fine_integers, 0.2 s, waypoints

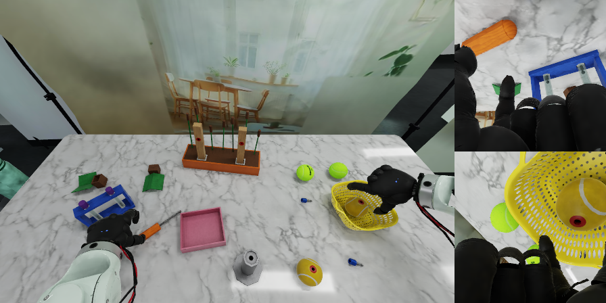R 468 -454 79, -2 2 -100, -86 -50 0, 73, tips -24 -98 204, -16 -189 195, -10 -130 105, 7 -131 92, 23 -123 99. L 363 246 62, 23 -26 -94, 76 65 1, 44, tips -34 117 208, -38 177 193, -21 130 100, -12 126 85, 11 123 92. Camera 170 -11 611, 68 0 -74, 0 -100 0
46824,-45351,7913,-27146,15600,396,7268,-2367,-9784,20430,-1588,-18921,19549,-951,-13023,10537,683,-13092,9223,2327,-12306,9896,36326,24633,6190,11873,25500,-1952,4440,-3380,11650,20789,-3767,17697,19264,-2073,12960,9996,-1173,12566,8547,1079,12267,9194

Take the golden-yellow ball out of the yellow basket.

46379,-44997,5886,-27289,15669,285,7504,-2328,-9812,20432,-1564,-18890,19550,-951,-13023,10537,682,-13093,9223,2327,-12306,9896,36604,24397,4177,11876,25546,-2038,4662,-3312,11688,20783,-3730,17648,19258,-2073,12960,9995,-1173,12566,8547,1077,12269,9190
